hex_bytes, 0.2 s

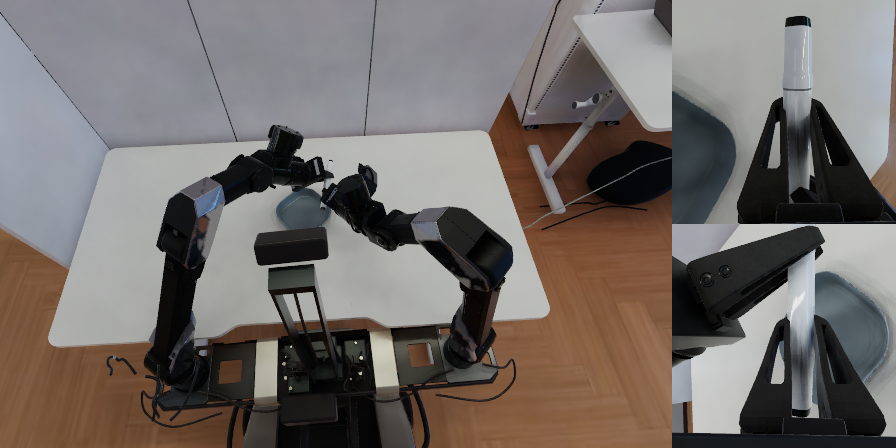R -26 768 519, -49 48 73, 64 76 -7, 16. L -27 771 571, 67 63 38, 70 -71 -8, 16. Camera 886, -1 87 49, 100 1 0

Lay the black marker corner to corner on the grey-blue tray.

800800800800800800FFF8037FC8057F78007FFFFF
